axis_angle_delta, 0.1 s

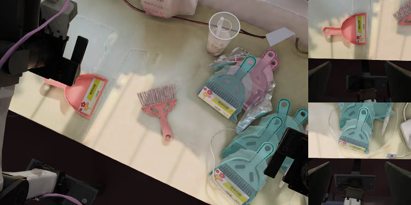R 272 -268 300, 46 3 -89, 1 -100 -3, 87. L 272 279 308, 50 3 -87, 3 -100 -1, 87. Camera 116 -26 952, 25 11 -96, 42 -91 0

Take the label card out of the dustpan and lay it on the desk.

left position: 0.1 0.0 -0.4; rotation: 0.05 1.00 0.01 0.5
